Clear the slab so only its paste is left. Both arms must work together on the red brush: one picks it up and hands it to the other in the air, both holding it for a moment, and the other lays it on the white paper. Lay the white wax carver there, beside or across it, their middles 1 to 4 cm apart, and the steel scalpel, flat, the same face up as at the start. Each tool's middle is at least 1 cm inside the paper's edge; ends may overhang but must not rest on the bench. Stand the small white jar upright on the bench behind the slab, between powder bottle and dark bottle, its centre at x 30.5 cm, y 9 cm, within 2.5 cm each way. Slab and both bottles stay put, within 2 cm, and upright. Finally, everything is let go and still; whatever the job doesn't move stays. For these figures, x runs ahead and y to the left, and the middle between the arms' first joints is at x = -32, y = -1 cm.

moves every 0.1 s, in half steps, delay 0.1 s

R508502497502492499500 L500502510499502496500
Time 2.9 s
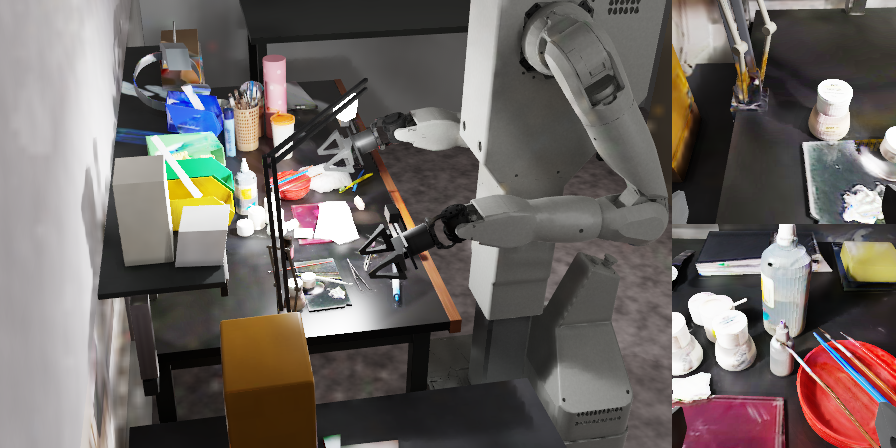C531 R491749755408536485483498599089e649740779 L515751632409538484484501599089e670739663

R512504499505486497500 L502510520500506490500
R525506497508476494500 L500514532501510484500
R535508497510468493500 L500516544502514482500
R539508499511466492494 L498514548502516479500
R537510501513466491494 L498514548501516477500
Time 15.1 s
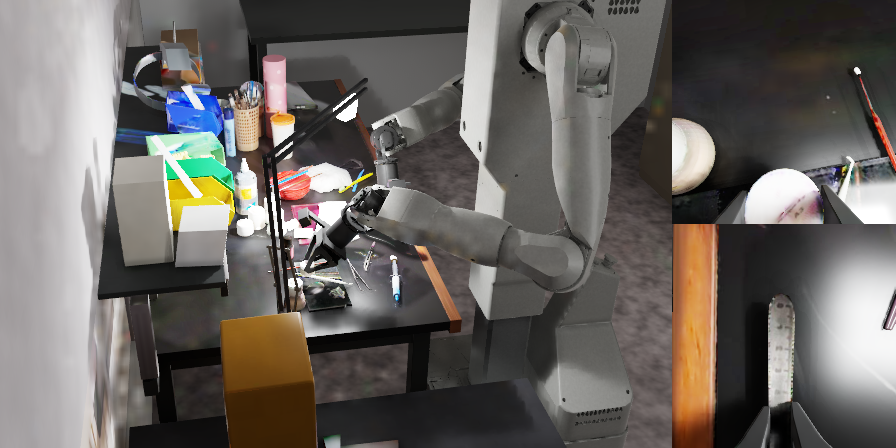C531 R537776717511589457401505484010e601733822 L481770657433574498498501600032e612735607

R445498509500508500500 L449508512
R432500512502510499500 L435508519
R433496509501508502500e477514475 L442504519
R431492510500508503500e477514472 L446504517
R431496507498508501500 L448512517e450494513
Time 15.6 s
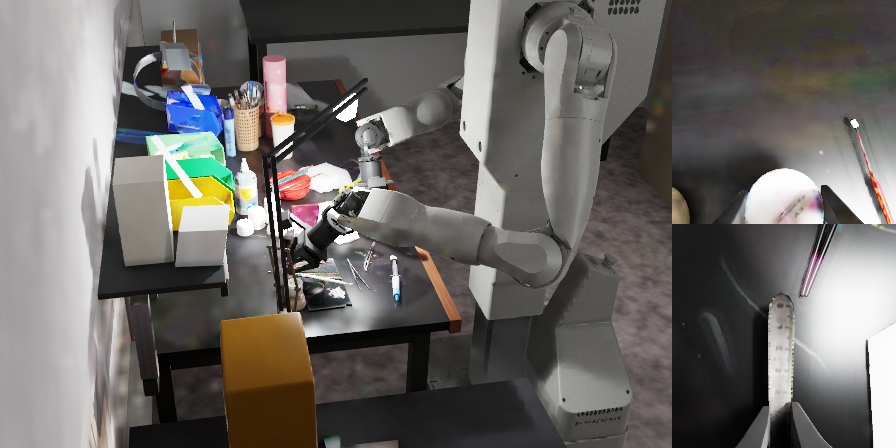C531 R522775721507590456400504492010e597735819 L469772660433574498498500600032e602736611

R442500505500506500500 L455514512e455492510
R443498506500506500500 L470510506
R447496506500506500500 L484510502
R453496506500506503500e482508478 L494514502
R462500505e488508479 L498516504
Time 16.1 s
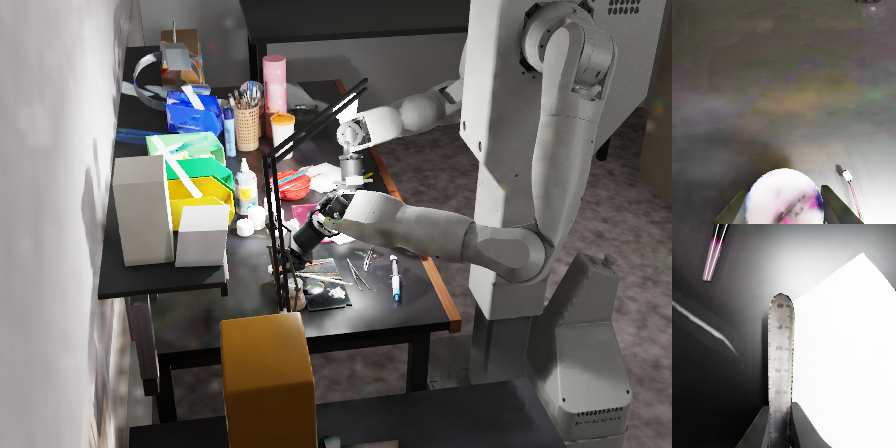C531 R510775722505590456400505497010e591737815 L463776661433574498498501600032e596735613

R477500502500502500500 L497512507
R487508499 L498508504e494494492
R486510500 L498506501e493492490
R486512500500502500500 L497504500
R488512501 L497504495
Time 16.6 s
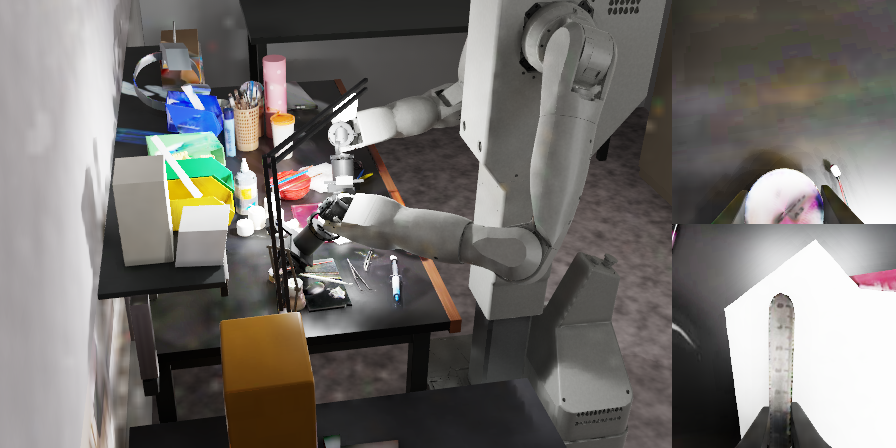C531 R506777723505590456400505498010e590738812 L463779663433574499499500600032e595735613

R490508500 L497504495
R493510500e505508487 L499502496
R494512499e510508486
R498510497498502501511 L499500498500500500520
R499504498500500500511 L499500498500500500520
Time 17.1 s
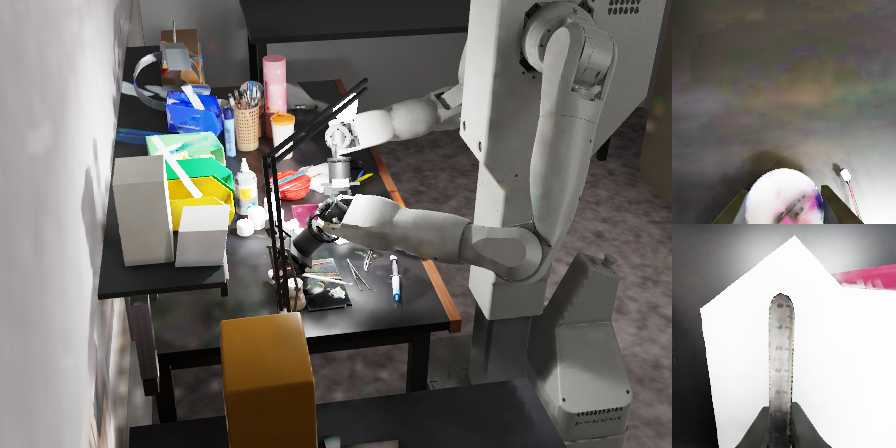C531 R504778723504590456400504499012e590739810 L462779663433574498498500600038e595734613

R503504500500500500508 L500500500500500500513
hold
hold
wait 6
R500492500 L506492498
R500484500 L512484499
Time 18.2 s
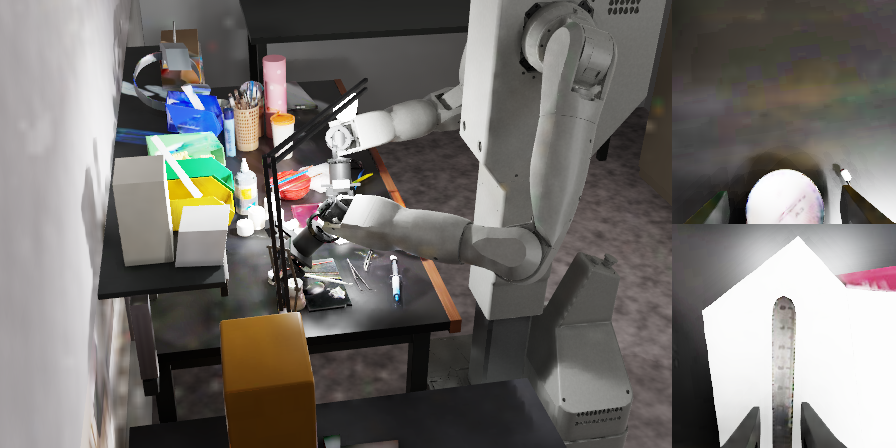C531 R504778723504590456400504499019e589739810 L462779663433574499498500600051e596735612

R492466499499496498500 L528470505
R483448497497490500500 L546468509500498500500
R465442496494484502508 L560480529502492496485
R454438494491482504508 L566494541503488493485
R462452495492486503505 L554502545504490495492
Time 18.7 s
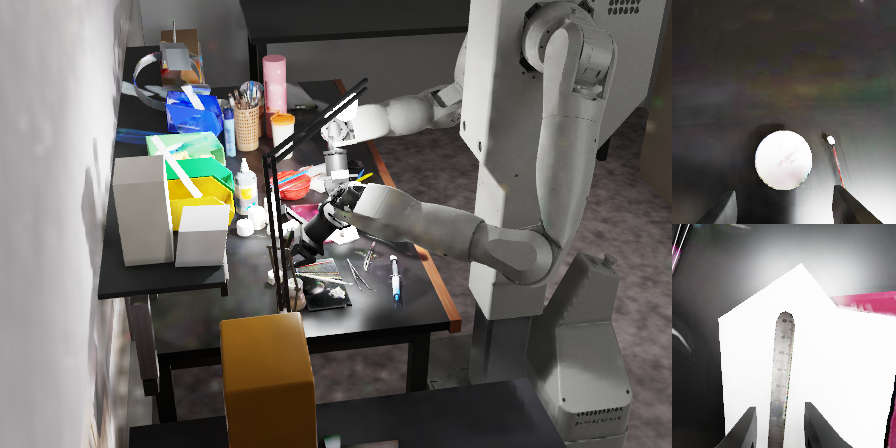C531 R501768721510587453401505488026e583737811 L471771664433574493492501600035e602737614

R463458497494484502507e439472521 L553502553504490495486
R467458494494482502507e433464526 L554502548501488494486
R462460502497484502500 L553504551504488495494e566550613
R464466508498492504500 L534504537505494497500e554538597
R476472500497492502506e459474515 L529514531504494495495e545528584
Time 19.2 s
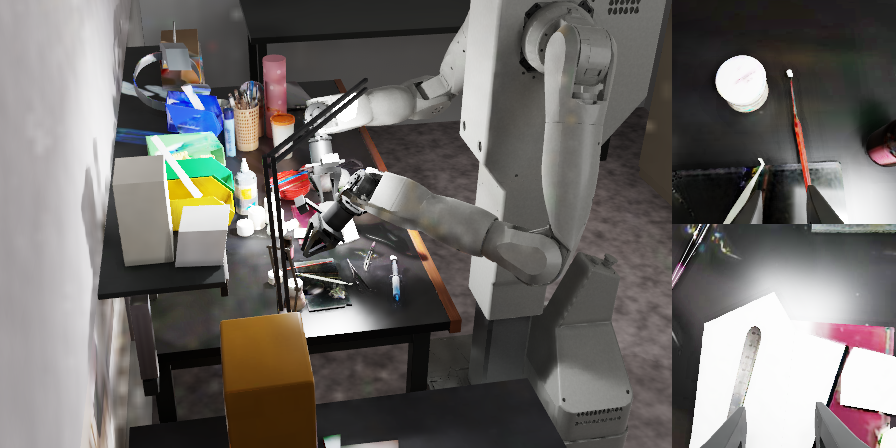C531 R493759720514585450403502476032e571732813 L481770673436576489483500599021e610744628

R482474496497488500506e457470519 L527520527503496493494
R478476503500488500500 L520516520504496495500
R470474506497494502500 L514510512
R477474499497494502500 L512508506500498497500
R490484497e471472521 L509508506e516508540
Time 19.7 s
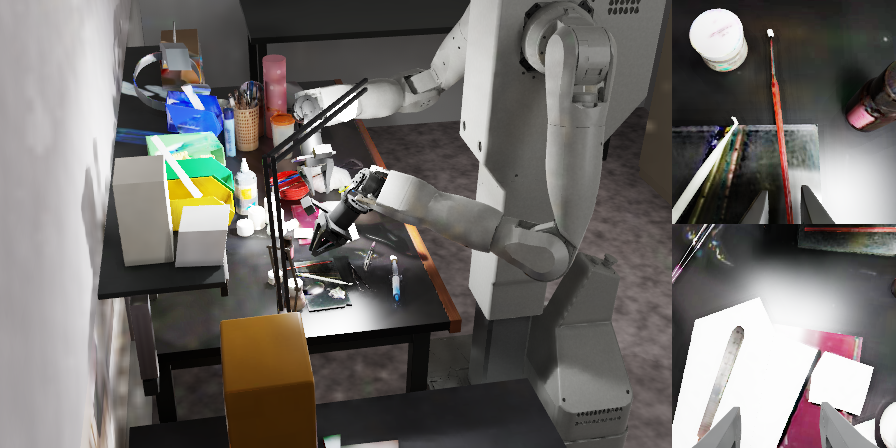C531 R490754720518584449405501468037e563727815 L486774677438578489481499598015e617748640

R493490497499496498500e470468526 L505508504500498497500e515508541
R484486509500496500500 L505512511
R475480510500498503500 L506514508502500496500
R484482502497496502500 L504512502
R494488499e479476515 L504510502e509504526
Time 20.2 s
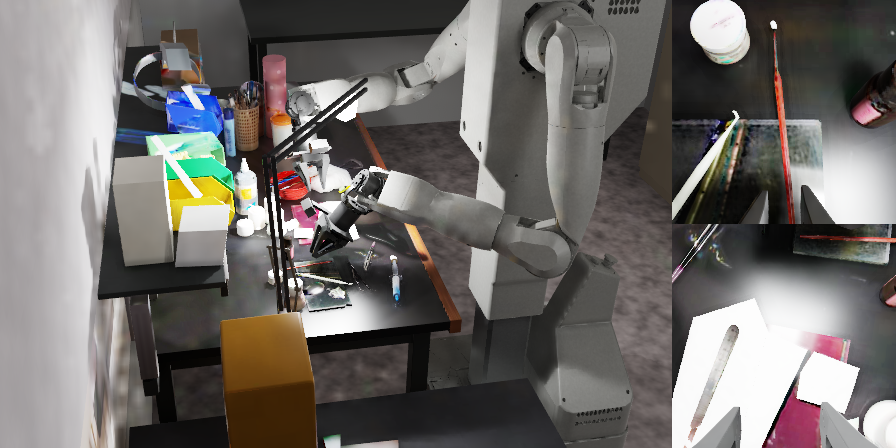C531 R488752720520583448407501465037e558723818 L486775677439579488480499598015e619749645

R497496500e483478517 L504506502e509504526
R493496507 L506506505
R489490508 L505504507
R497496502 L502502503
hold
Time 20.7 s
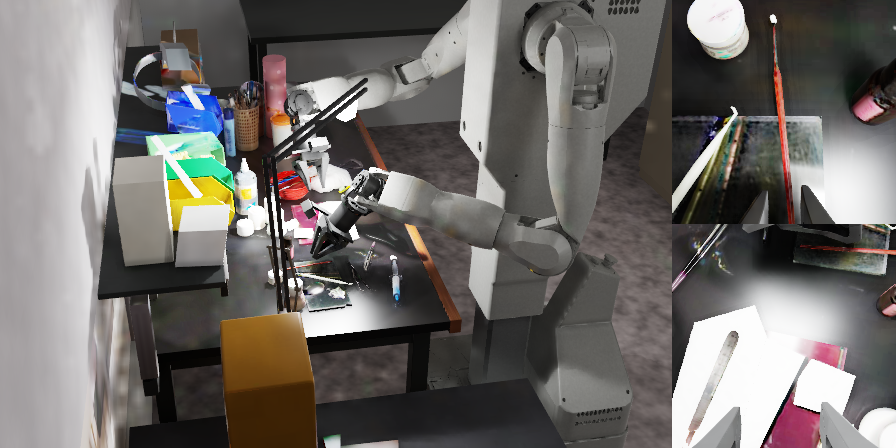C531 R488751719522582447407501463037e556721819 L486775677440579488480499598015e620749648

hold
L503506500
L504510502
L505512504
L506512505e512502523
L505510504e514502530
L507512507
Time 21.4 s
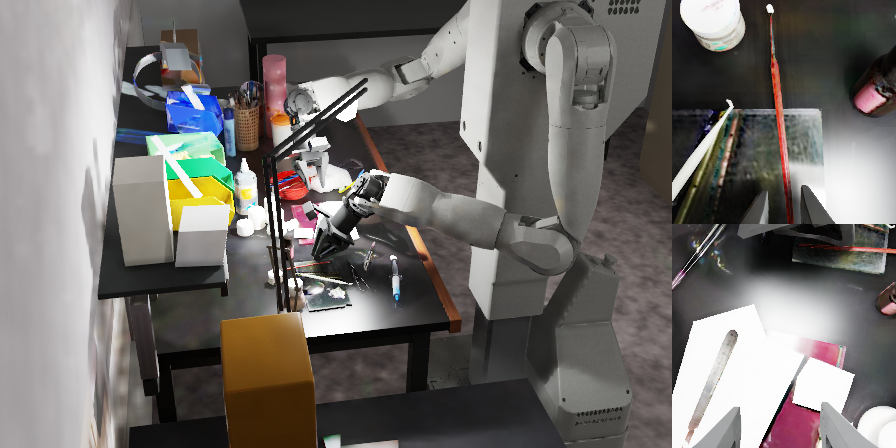C531 R488751719521582447407501464037e556721819 L487778677440579487480501598015e621749649

L509514509
L508514501
L511516502e516502518
L514518502e518502522
L516518501500500497490
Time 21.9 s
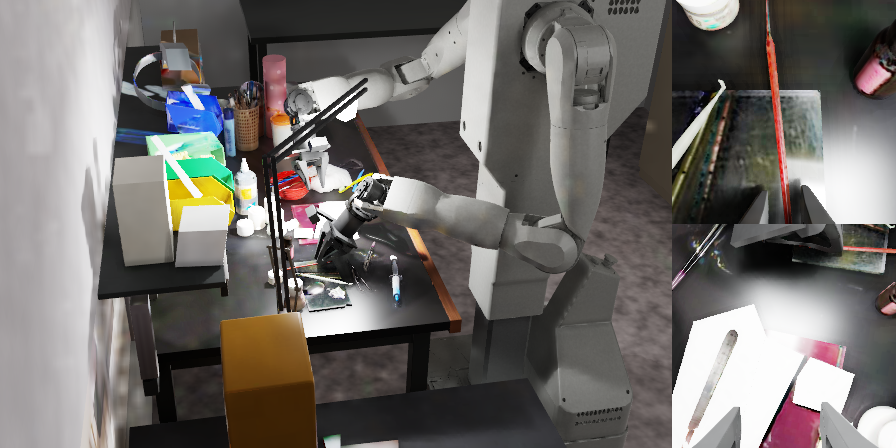C531 R488751719521582447407501464037e556721819 L489781678440579487480500598015e624749652

L512514499500500497490
L507512500
L506510501
L506494501
L506480501
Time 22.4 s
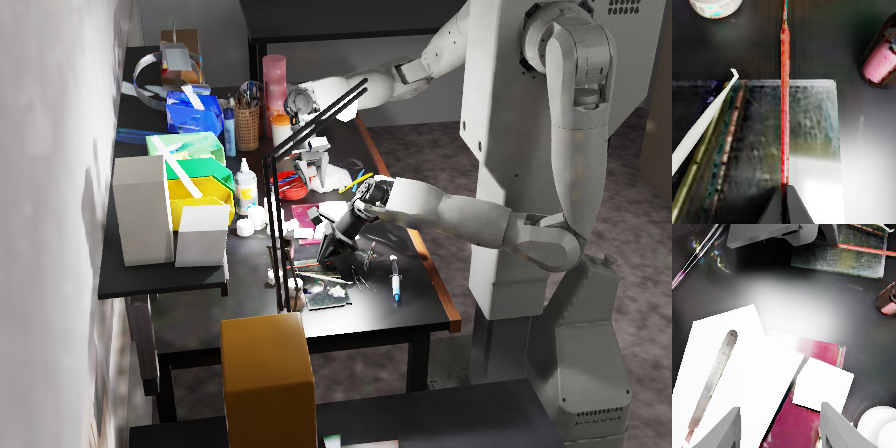C531 R488751719521582447407501464037e556721819 L490781678440579487480501598002e626750653

L504456499499500508500e518500519
L500436503498500521500e526500513
L503430505497500524500
L504434502498500521500
L502460499498500514500
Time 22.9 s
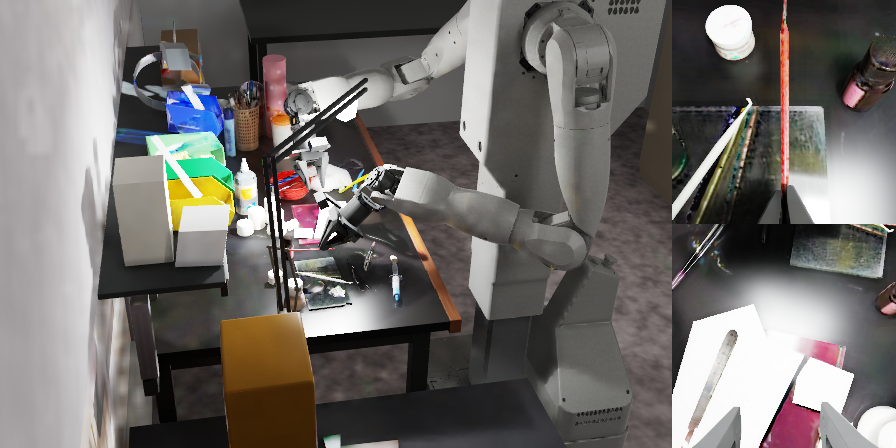C531 R488751719521582447407501464037e556721819 L491767679430570486480500598002e630750655

L499486496e507500507
Le505500514
L502502503
L501500502
hold
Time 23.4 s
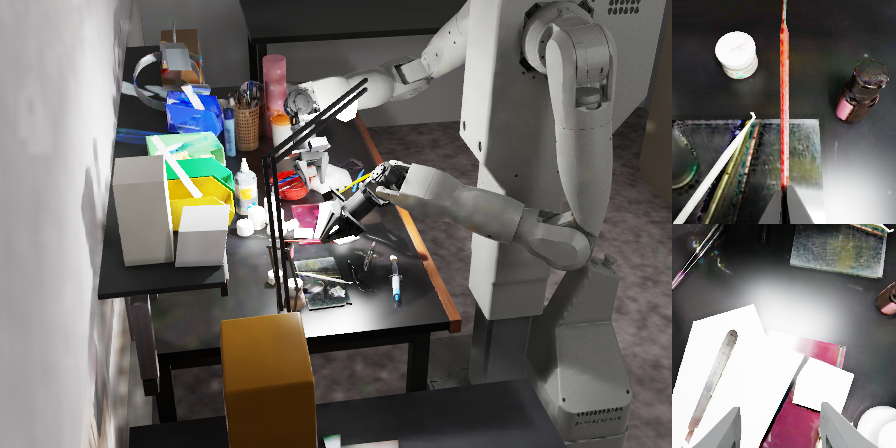C531 R488751719521582447407501464037e556721819 L491765679428568485480501598002e632749653

hold
L500498500500506500500
L501498502500514500500
L504498502500526500500
Re488484511 L506500501497534500500
Re486480515 L504496499496538501500
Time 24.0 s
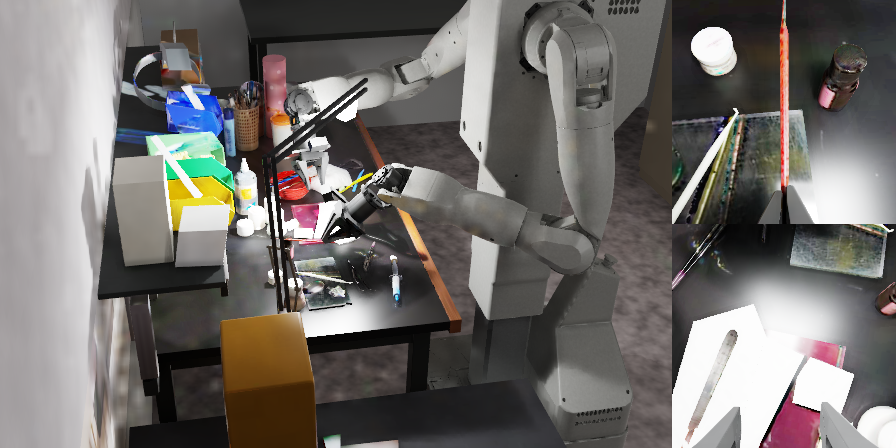C531 R488752719522582447407501463037e556720819 L492766681428569499497499600002e631748644

R495496503 L502494496497538502500
R496496501 L503492498497538502500e464464363
L502494496497538502500e455454360
R505504497 L502492499497544502500e449444362
Re490484510 L500490493495546503500e444436366
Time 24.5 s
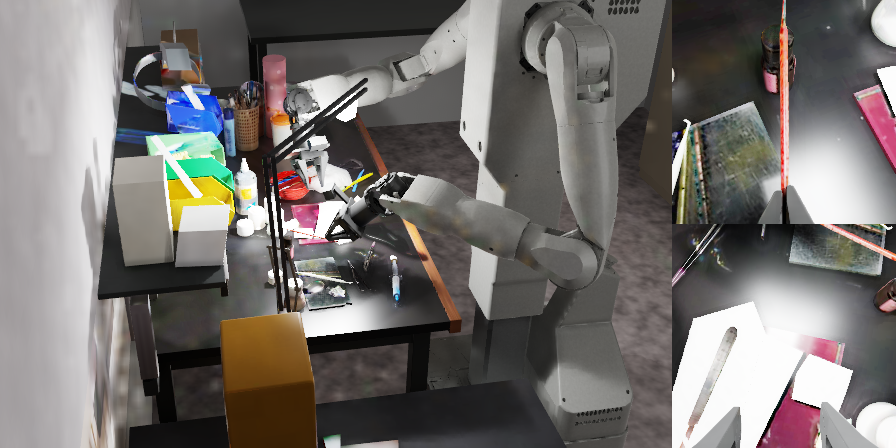C531 R488751719521583448407501463037e555718821 L494766685431569522529498596002e624740617

Re488482511 L499492491495546503500e441430373
R495496506 L500492493497546502500e440428385
R495496503 L497494490497544502500e442430401
L494492485495540503500
R503504498 L491490487495536503500
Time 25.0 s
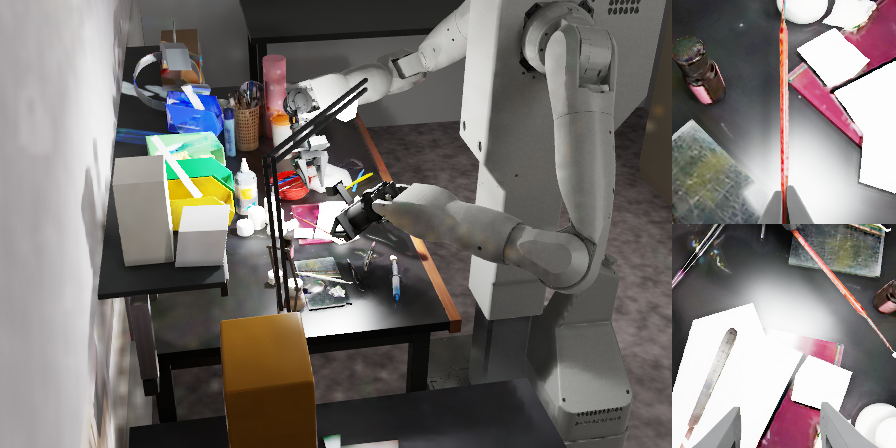C531 R488751719521582448407501463037e554717822 L497766687445569548564498577002e613727595

L494492495498536504500
R503504493 L497492500498538504500
R505510487e494496499 L496492498498538504500
R513524474496498498500e497506490 L493492493498536504500
R518530463 L492490496498536504500
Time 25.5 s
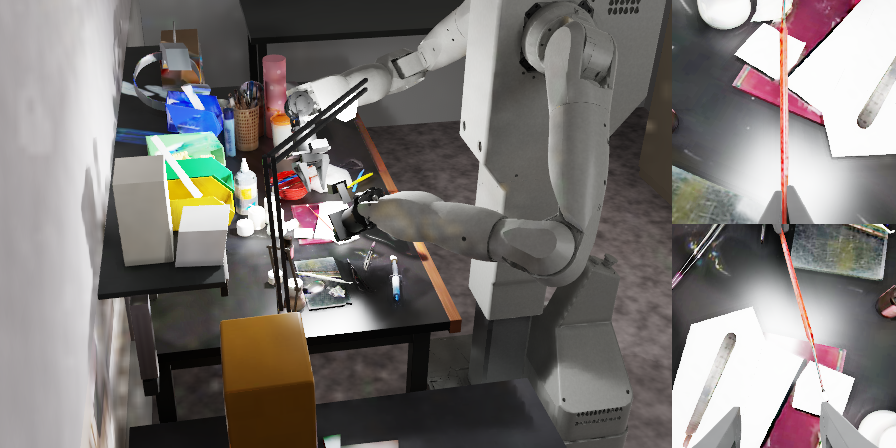C531 R489753717522582448407501463037e554717821 L499765689464568564587498550002e603717586

R515534460496500498500 L493492497497526502500
R519532454493500497500 L490492497498514504500
R520530466495498496500 L493496497500508503500
R517528476 L501502502
R511520477
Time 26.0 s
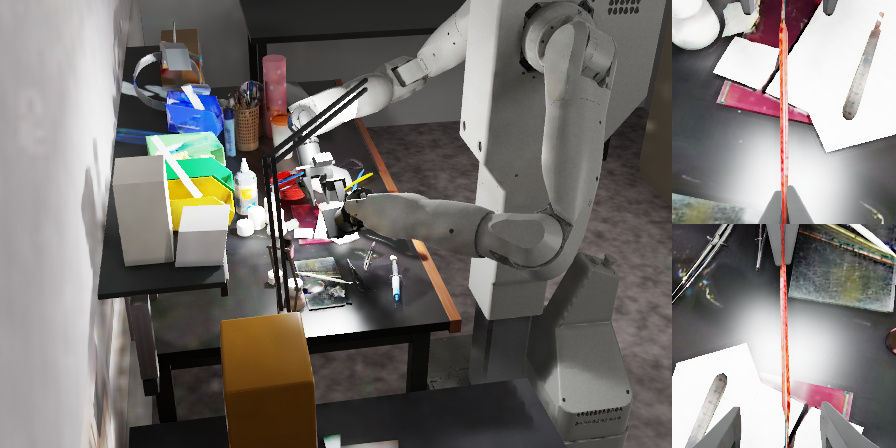C531 R492759709523580445407501463037e554721817 L499764689473568568593500537002e597713584

R509516479497500500500
R509514481
R510514486
R507512490
R506510488497498500500
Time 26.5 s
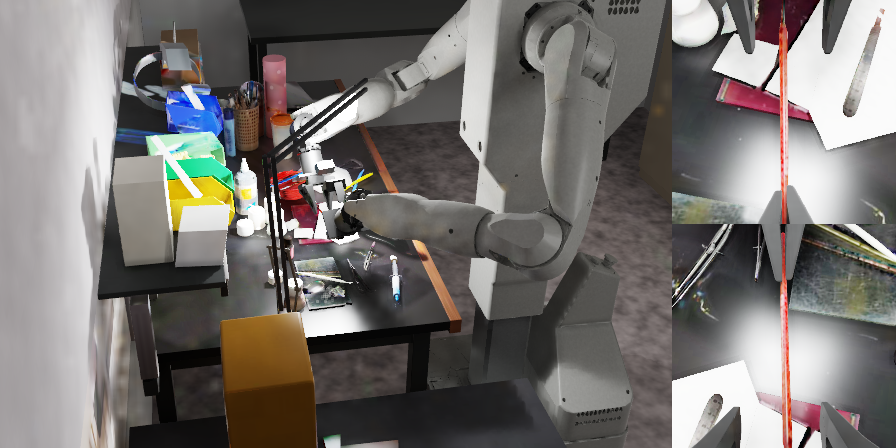C531 R492762705522580444407500464037e555722815 L499764689473568568593500537002e597713583

R508512487
R510514486
R510510490
R505506494
R503504498
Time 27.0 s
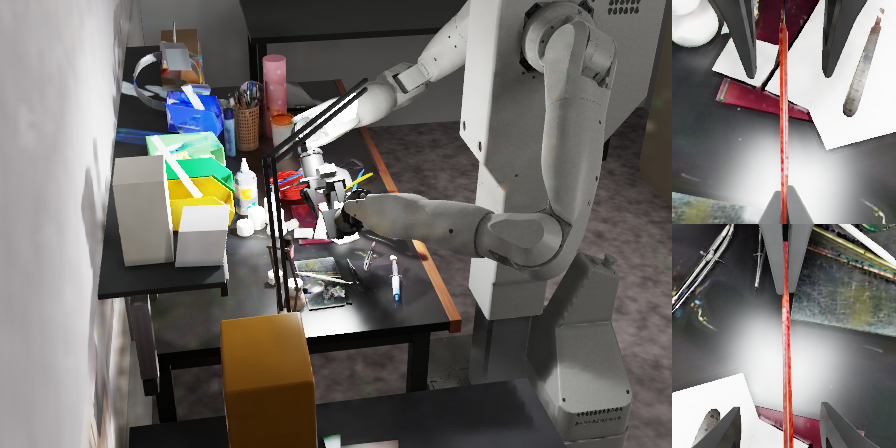C531 R493763704523579443407500463037e555723814 L499764689473568568593500537002e597713583

R502504499
R502504499
R502504499
R503502498
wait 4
R496500498499500498489
R492500496499500498489
R493500497500500500474
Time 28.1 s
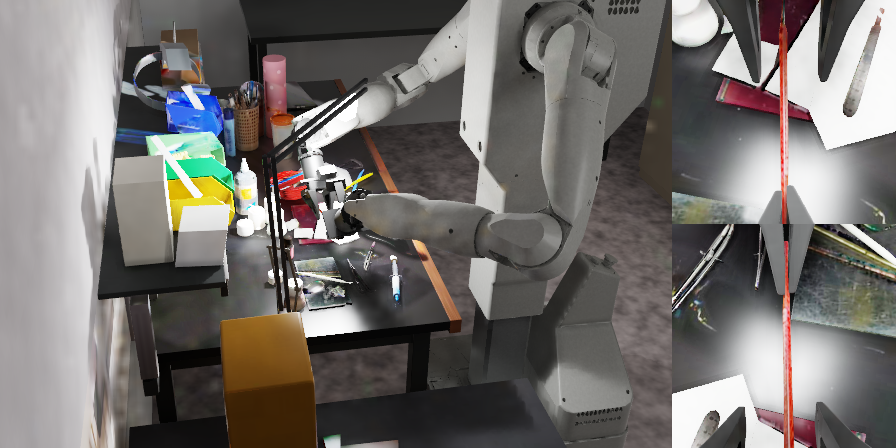C531 R493764703523579443407501463026e555724813 L499764689473568568593500537002e597713583

R497498500500500500480
R500498500500500500493
hold
hold
hold
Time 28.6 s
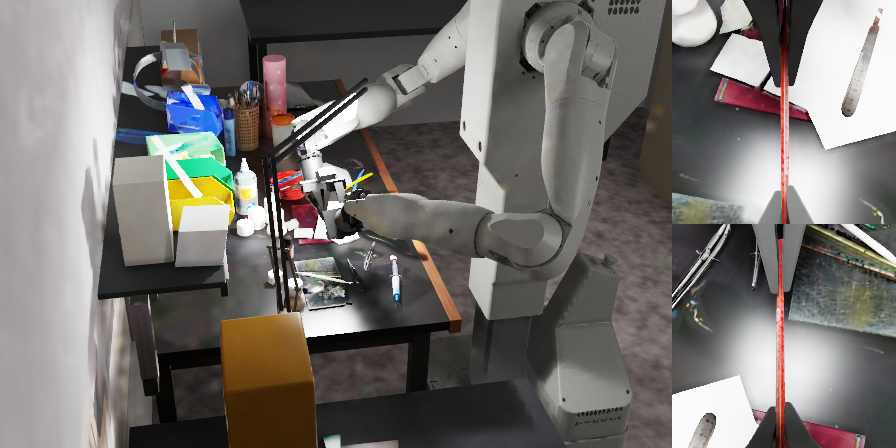C531 R493765703523579443407501463004e555724813 L499764689473568568593500537002e597713583

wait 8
L502500499500500500516
L499500498500500500516
L500500500500500500510
hold
hold
hold
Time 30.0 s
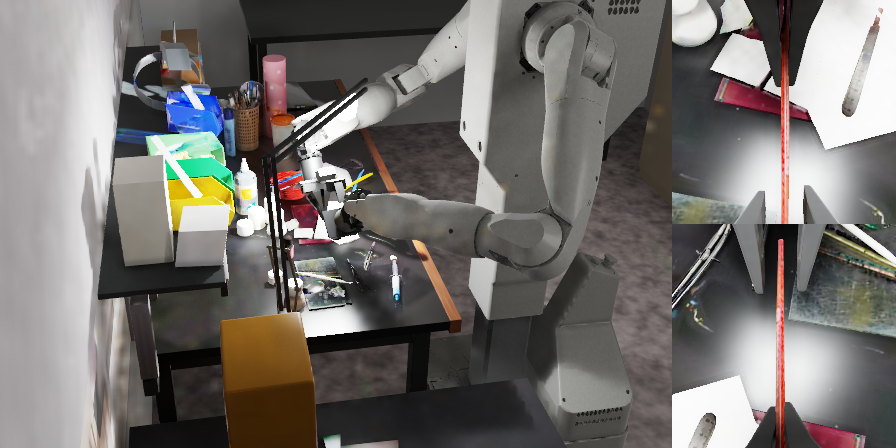C531 R493765703523579443407501463004e556724814 L499764689473568568593500537017e597712583

hold
R495498511 L502492496
R491496519 L504486492
R492500537497504500500 L503480480499496498500
R491504556496510498500 L505480472498490497500
R503518569493520497500 L498490467495480496500
R522534565490524497500 L498506467493472493500
R533534543494514495500 L508514484497484492500
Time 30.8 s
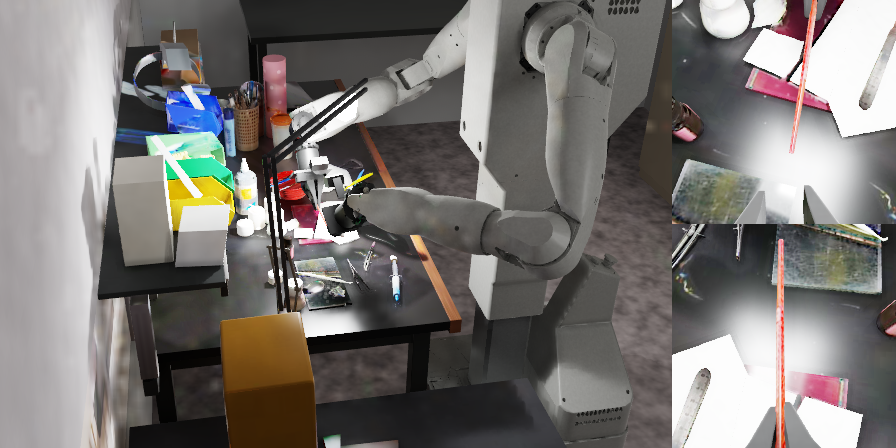C531 R490764715515575435403498475004e561723821 L496760681465571561587501549017e600711581

R527528525499506496500 L515514497501494494500
R518522529493514497500 L505510489499486496500
R506504523493514500500 L502508489498486497500
R515520541493518497500 L504512485495482493500
R522526531495514496500 L503508490497488495500
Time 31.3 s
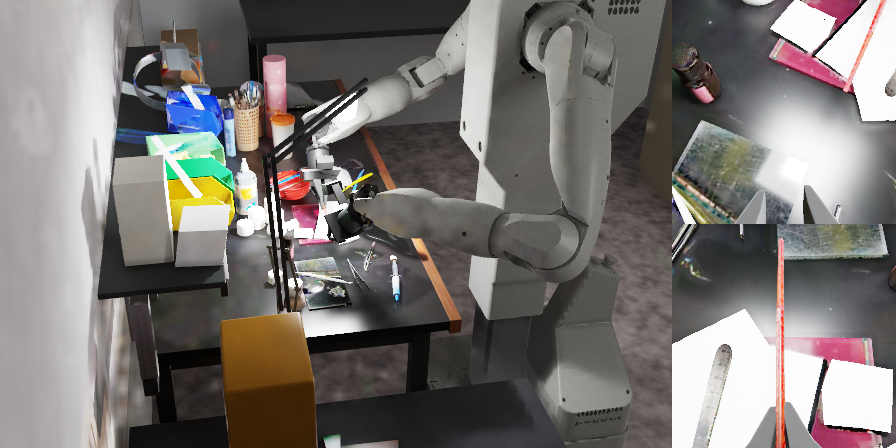C531 R493768722509571430401498486004e573723828 L498763678461574555581499559017e604713581

R526526526497510495500 L505506497499492496500
R525526531495514496500 L501508487497482495500e507502500
R519528543490522500500 L500514476494470492500e515510504
R512532538494516499500 L501518470493468490500
R523546523499504496500 L502522469493466490500
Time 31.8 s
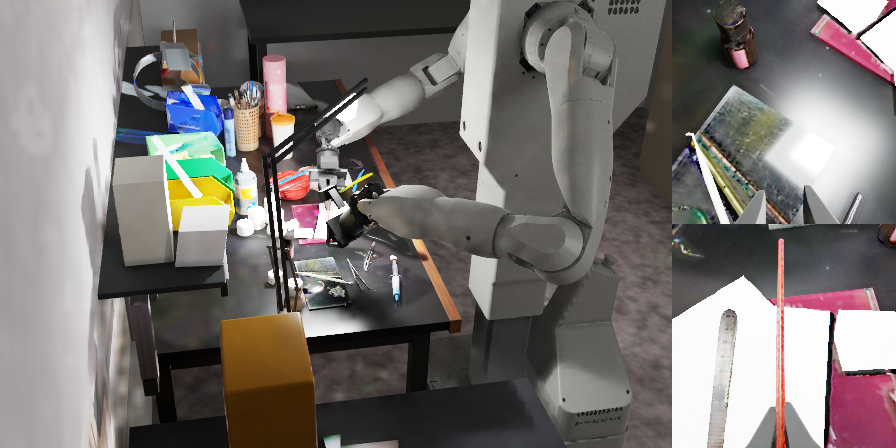C531 R496774731498567426400499501004e583723833 L496764672454578542567499574017e606715583

R514532502 L505522477496466491500
R503514498 L509524481496468488500e514522520
R496502498500500500513 L510528483496468488500e506516515
R497500500500500500513 L503522476493470490500
R496498498498500501508 L492522479494478495500
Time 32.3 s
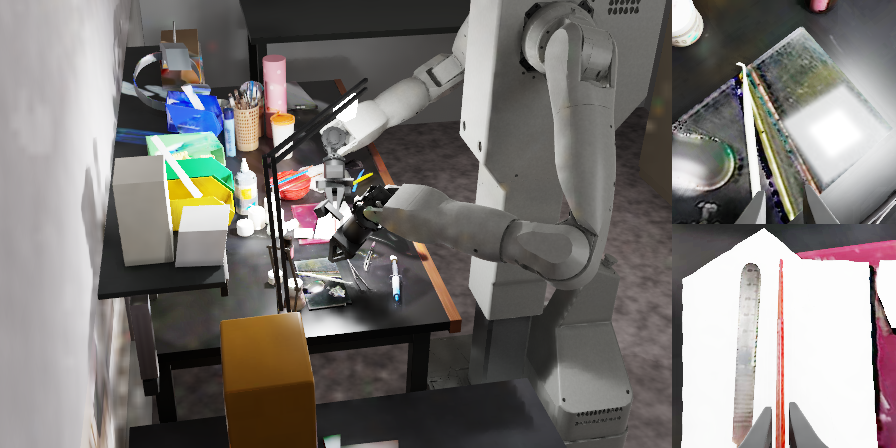C531 R500780731501567426400501500015e586723833 L495769663450584522541501591017e610720587

L502536499499488491500e489506508
R499492498 L512542506500496490500e480488490
R499486498 L504528499
R500470510 L484498484
R501458519 L487494489e475474479
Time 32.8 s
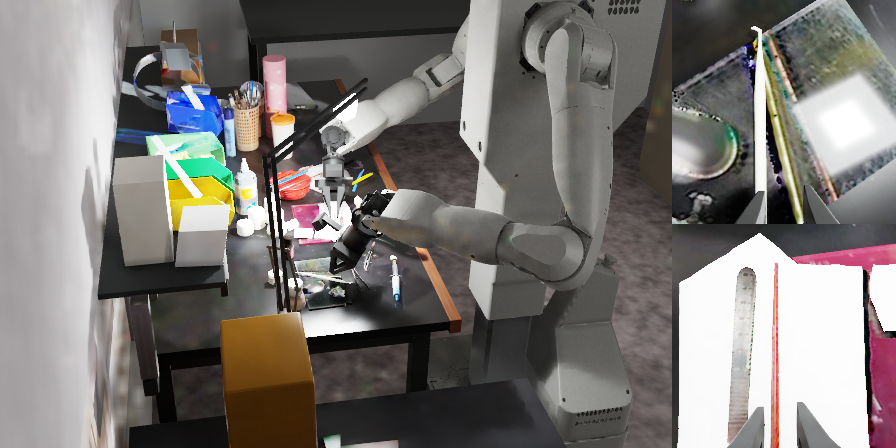C531 R499777730500566425400501501015e586722835 L496777663453586518536500593017e608721588

R501452543500500500516 Le471468474
R501458560503502500516 L495494493
R508476553503500498508 L486488488
R513476552502498499514 L492494496e477476482
R509468557500500500514 L504502502e471468476
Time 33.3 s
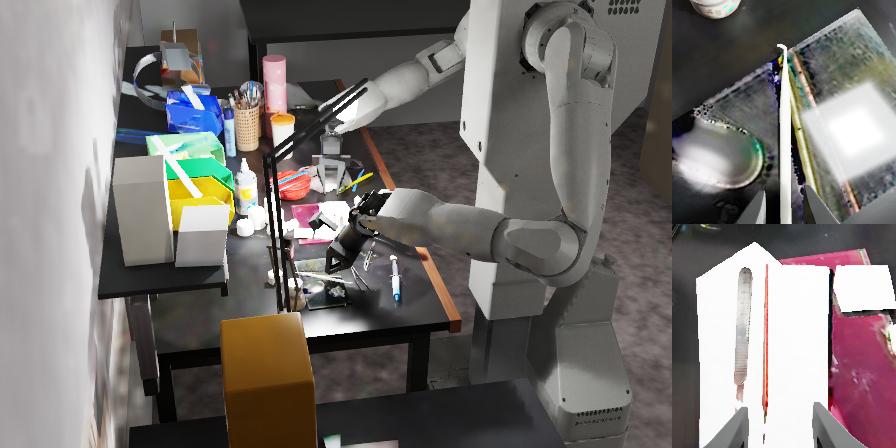C531 R497766742499567425400500502036e588714843 L495776663452586518535500594017e605717585

R514470554502498499508e520466535
R508476553503500498513e516468530 L486490488
R507480541500500500513 L496498498
R512486531499498498507 L508506504e473468480
R510490527 L508508504e471466476
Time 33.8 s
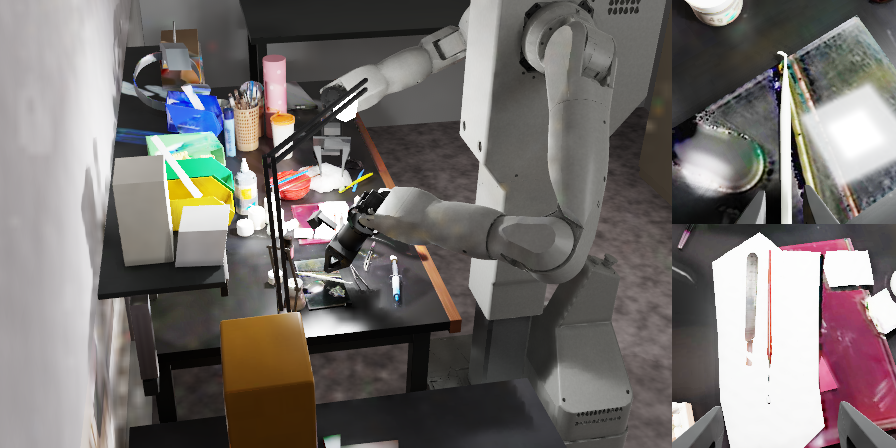C531 R499759753499567425400500502054e591707850 L496777664453586519536499593017e602714582

R505488524 L494494492
R502488516 L483486490
R506494513500498500506
R505494511500500500506 L515514507e479476488
R506494513 L513512505e477472485
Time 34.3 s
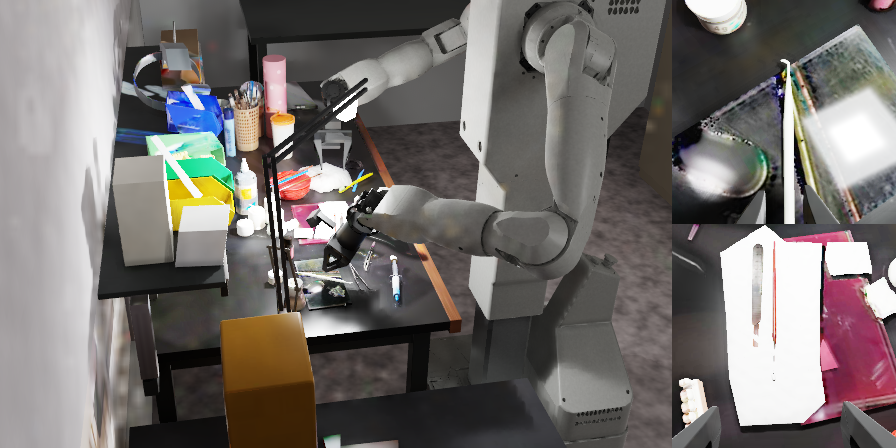C531 R499757757499567425400501502059e592703853 L496777664453586519536499593017e599710580

R505492514 L494494495
R502492513 L479482491
R503496508
R504498502 L513512505
L513512505
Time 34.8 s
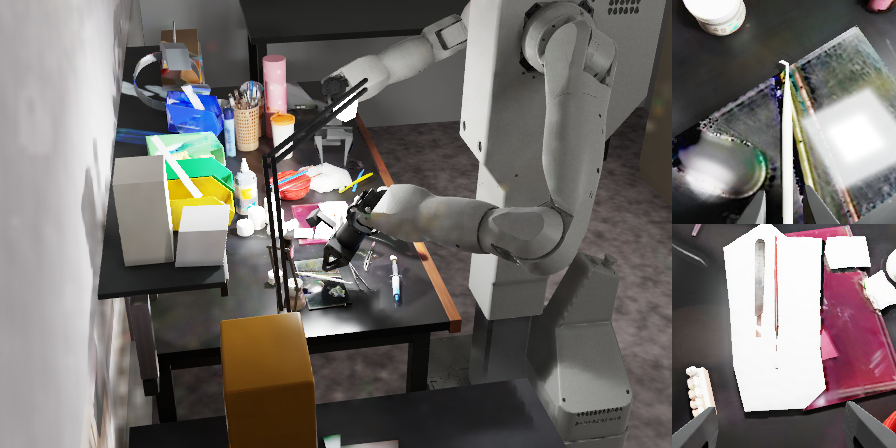C531 R499756760499567426400501502059e593701854 L495776663452586519536500593017e597707579

hold
hold
hold
L499502498
L498504497
L497504495
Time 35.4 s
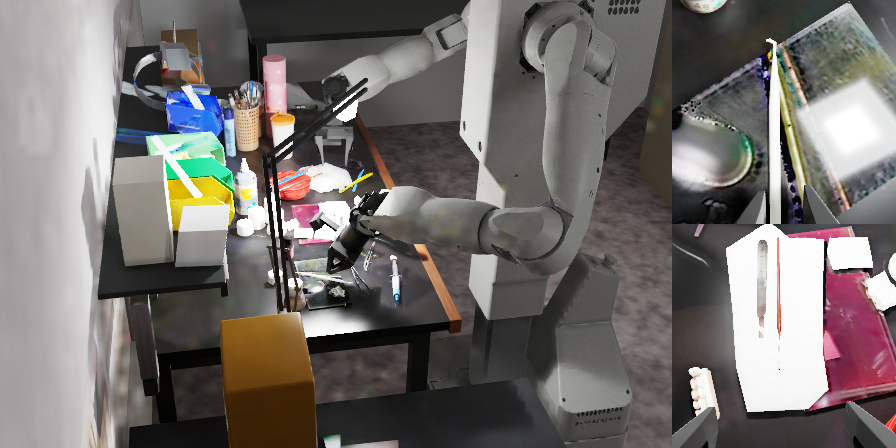C531 R500756760499567426400501502059e593701854 L496777663453586519536499593017e597707578

L497506495e487486495
L495506496e483484493
L491502494
L488500494
L495504496
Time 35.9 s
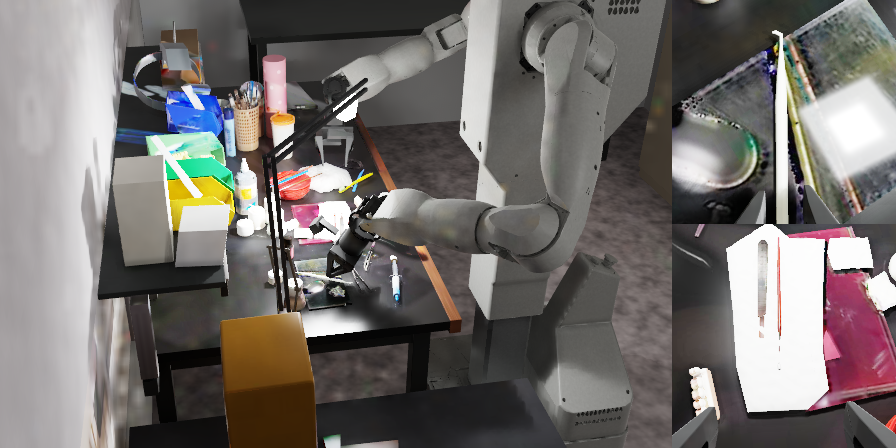C531 R500755760499567426400501502059e593701854 L495778662453586518536500593017e595705577

L503510498
L508514497e495492496
L512518496e495490493
L513518494
L503510490499500498488
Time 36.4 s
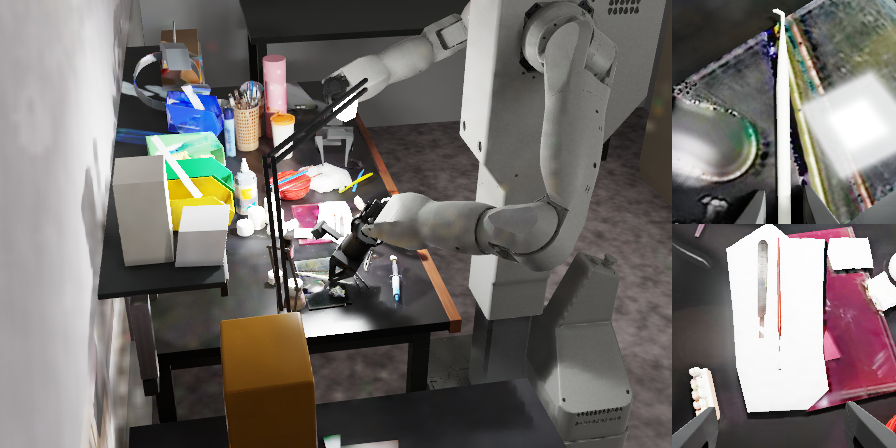C531 R500755760499567426400501502059e593701854 L497781662453586519536499593017e595704577

L502512486499500498488
L503510490
L504508495
L502490496
L502474496
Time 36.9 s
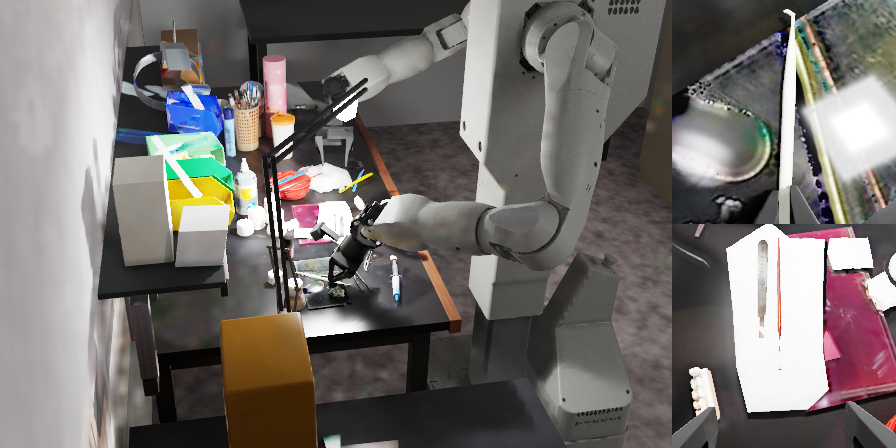C531 R500755760499567426400501502059e593701854 L496781660453586519536499593005e596702575

L502452496503500515506
L500434500512500533500
L503428498515500538500
L514438495514500534500
L513468498507502517500
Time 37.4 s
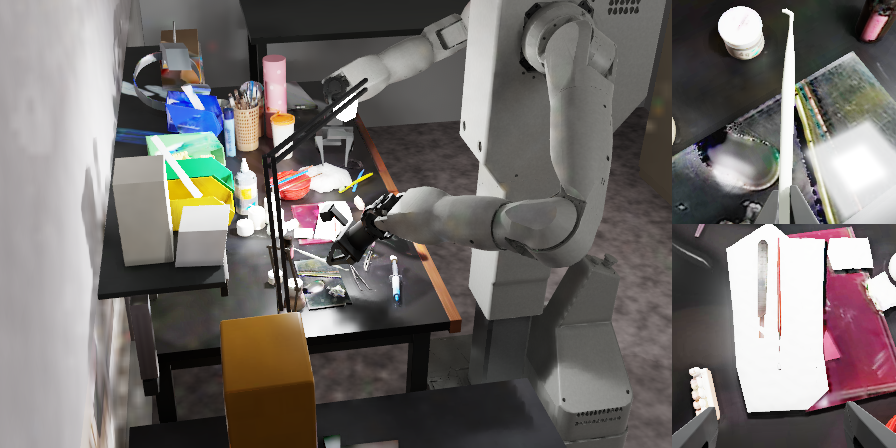C531 R500755760499567426400501502059e593701854 L495766659433570524535501594005e602698571

L510492500
L503502505
L502500506
L502500506
L501500504
hold
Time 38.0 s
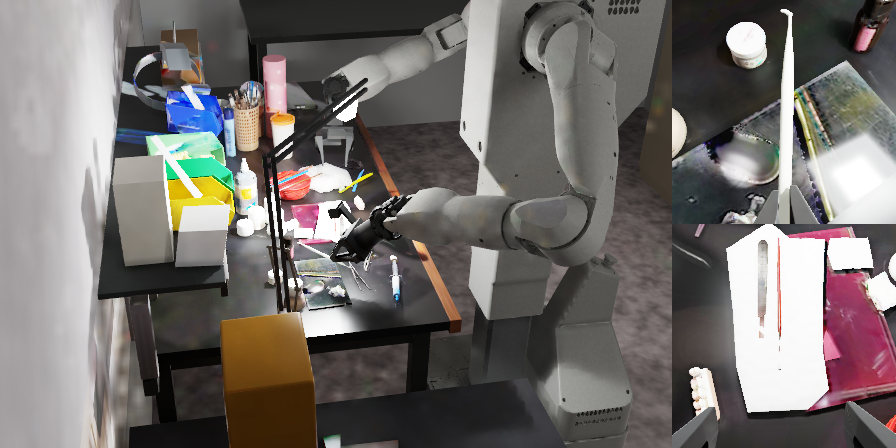C531 R500755760499567426400501502059e593701854 L497765659432569525536501593005e605696569

hold
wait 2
L499500513500506500500
L500500524500512500500
L497500544500524500500
L494500561498532501500
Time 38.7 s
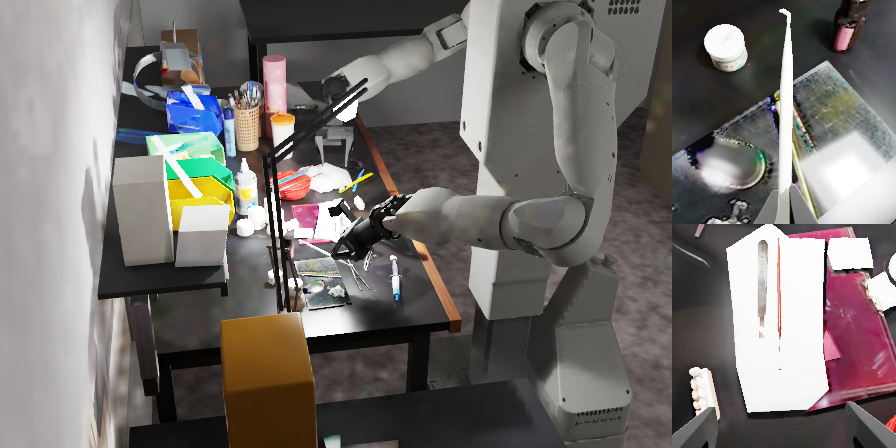C531 R500755760499567426400501502059e593701854 L498766665436569533545499589005e602697570

L489500567498536501500
L489496571498536501500
L487496568497536500500
L488496570498536501500
L485496569498536501500e453518531
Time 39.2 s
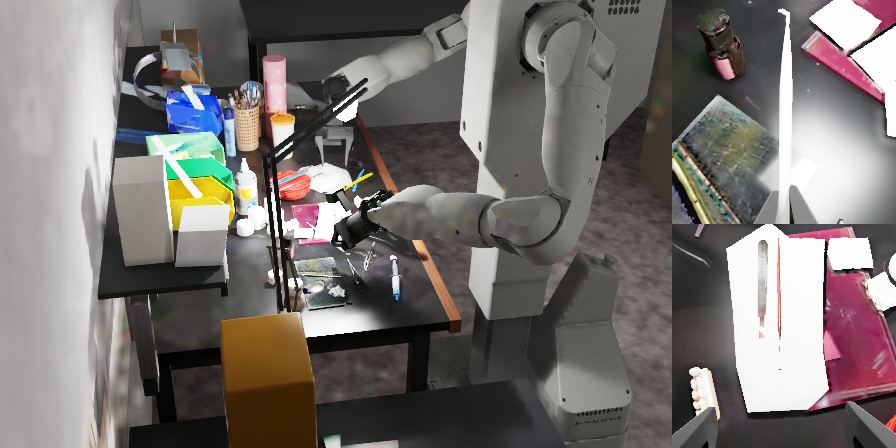C531 R500755760499567426400501502059e593701854 L498767682451570551572500570005e592699575

L488498570498538501500e452518532
L491502570498536501500
L492502572498536501500
L487496571498536501500
L482492572497536502500
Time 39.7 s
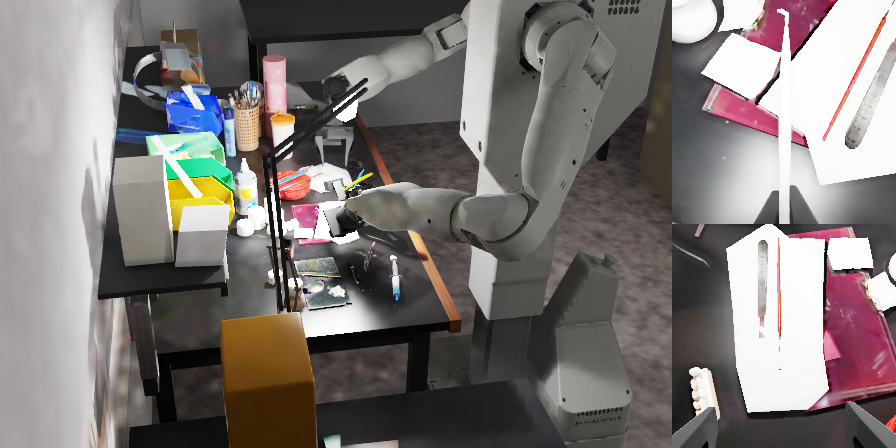C531 R500755760499567426400501502059e593701854 L498768700472572564591499542005e579701583

L483498569491534501500
L484506568486532500500
L483510566483532500500e426502565
L484508563483530500500e432504566
L487504544488516501500
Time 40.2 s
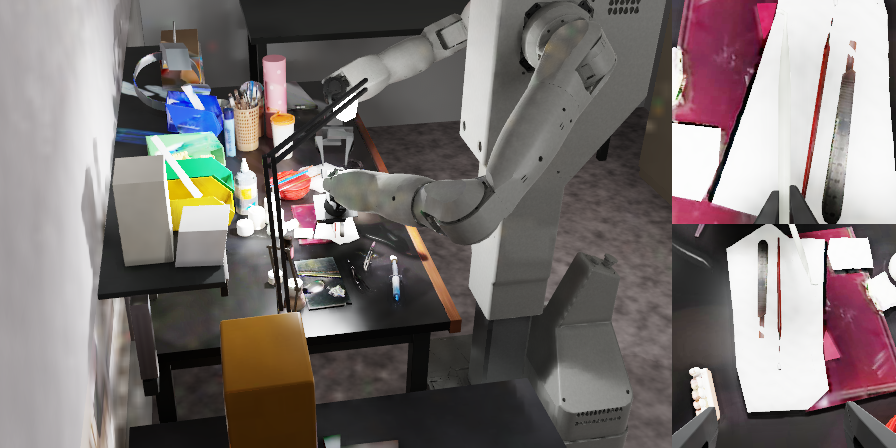C531 R500755760499567426400501502059e593701854 L496771715492579560599500513005e562701595

L490506534490514500500
L494512526487514499500
L488514521487512502500
L490502524494510502500e484510529
L494504516496506501500e496516522
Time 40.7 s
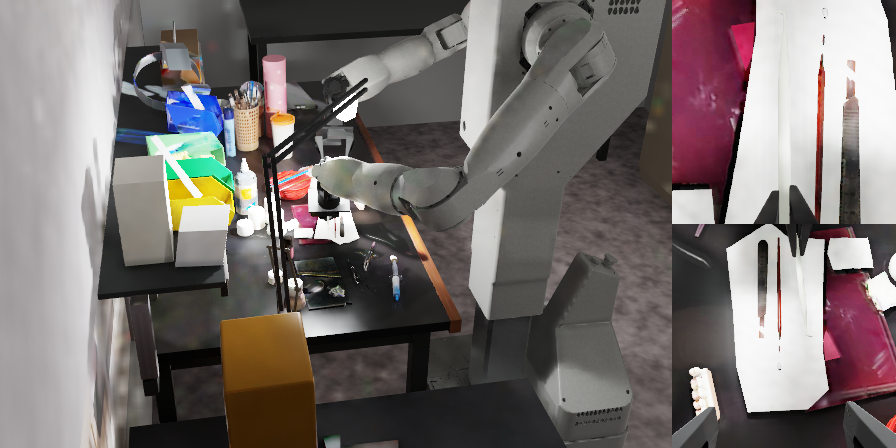C531 R500755760499567426400501502059e593701854 L495773723499584553600500501005e553700604

L495516506
L503526500496502498500
L504524502
L500512503
L501510504498502501500
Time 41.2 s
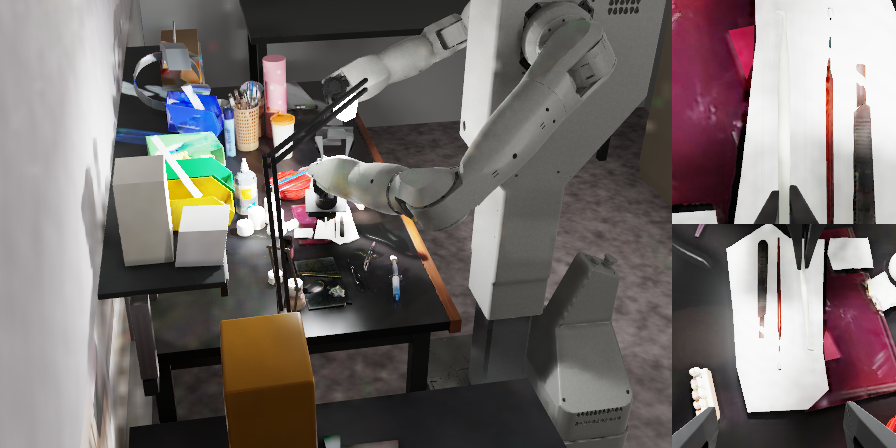C531 R500755760499567426400501502059e593701854 L494776723500586552600500501005e553702607

L501514502e511520509
L500510500498500501514e512520506
L504510499500498500512
L504508499499500498507
hold
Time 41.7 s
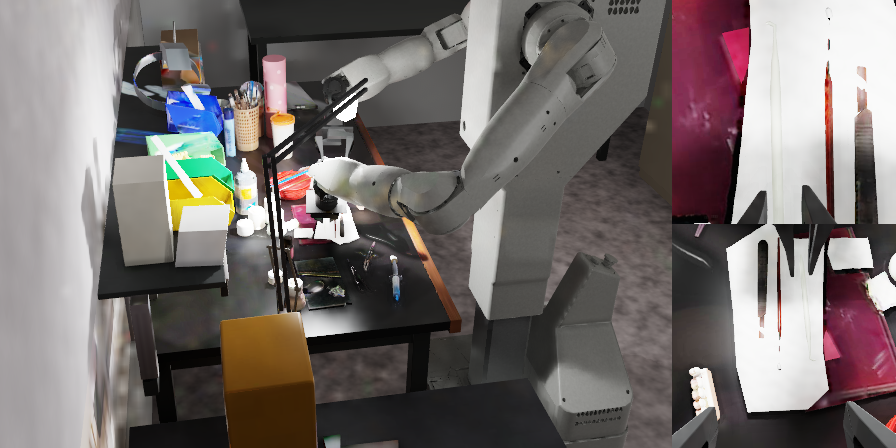C531 R500755760499567426400501502059e593701854 L494778724500586551600501500016e554705608

hold
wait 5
L500494500
L500488500
L500474493503500500505
L500458486506500501505
